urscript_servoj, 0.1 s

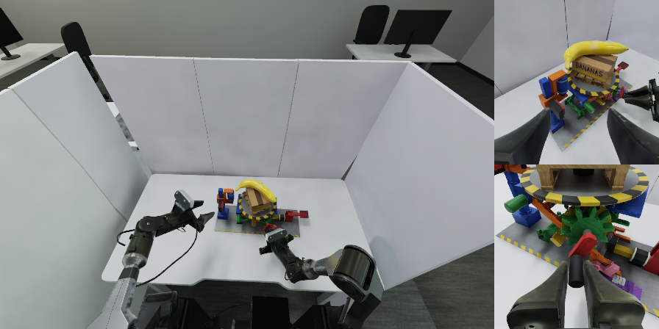R joints 57 105 -26 36 -48 -12, 284 -50 99, 79 40 -46, 46 -89 1, 16. L joints 9 57 -43 -62 51 82, 278 193 297, 65 -59 -48, -67 -74 0, 61. Camera -95 19 944, 68 4 -73, 5 -100 0
servoj([1.0006, 1.8253, -0.4513, 0.6290, -0.8396, -0.2161]) # right
rq_move(214) # right
servoj([0.1653, 0.9928, -0.7487, -1.0899, 0.8867, 1.4251]) # left
rq_move(98) # left

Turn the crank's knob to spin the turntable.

servoj([0.9902, 1.8705, -0.4365, 0.5679, -0.9314, -0.1513]) # right
rq_move(226) # right
rq_move(96) # left
